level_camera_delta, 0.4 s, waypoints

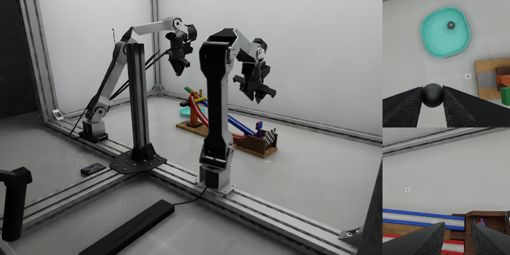R 243 293 1053, 26 79 56, 75 21 -63, 27. L -62 254 1392, 2 93 37, 62 28 -74, 21. Camera 500, 0 36 93, 100 0 0

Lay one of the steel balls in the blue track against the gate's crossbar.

R500500500500500500499 L578539433496537508487
